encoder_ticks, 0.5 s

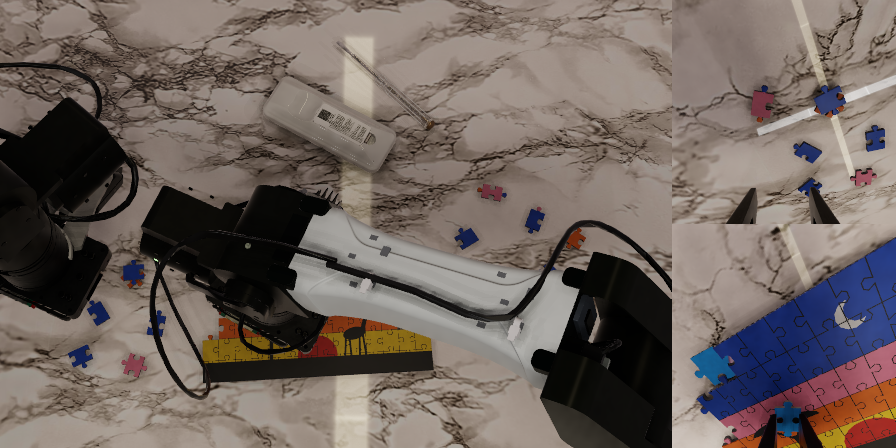R joints 68 140 118 -65 2 94, 193 42 17, 5 4 -100, -45 -89 -6, 14. L joints -40 93 59 -57 1 -17, 203 231 58, -1 0 -100, -38 -92 0, 32. Camera -2 -4 859, 32 -1 -95, 2 -100 2
2820,3638,3387,1310,2067,3117,14,1591,3102,2716,1400,2056,1853,32

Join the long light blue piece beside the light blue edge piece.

2824,3631,3378,1316,2052,3115,37,1591,3102,2716,1400,2056,1853,33
